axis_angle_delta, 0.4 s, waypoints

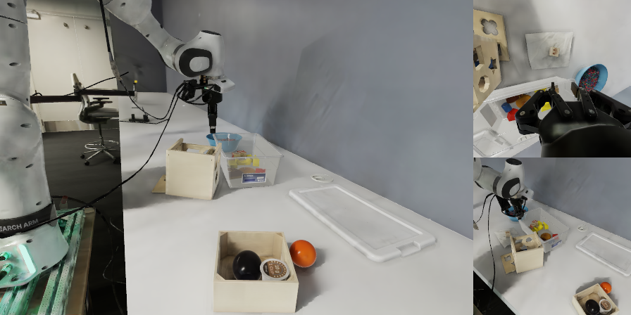R 551 277 153, 12 26 -96, 32 90 29, 45. Camera 225 -662 366, 40 86 -32, 91 -41 3

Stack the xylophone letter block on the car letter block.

position: 4.9 -2.5 -2.5; rotation: -0.60 -0.64 0.48 12.4; gripper: 4.5
